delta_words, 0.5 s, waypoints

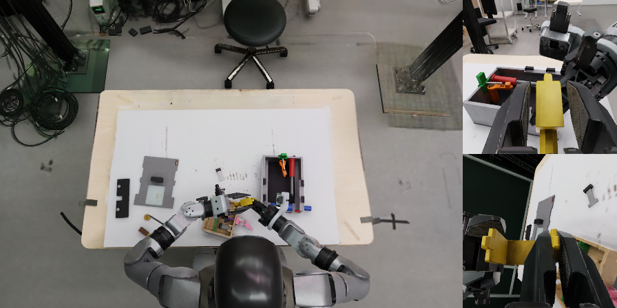R 64 987 171, -73 23 64, 42 89 15, 4. L 58 941 158, 97 10 20, 19 7 -98, 28. Camera 1115, 1 95 31, 100 -1 0

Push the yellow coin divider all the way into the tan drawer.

R right 0 close 4 L left 23 near 4 tipnear 1 tipleft 1
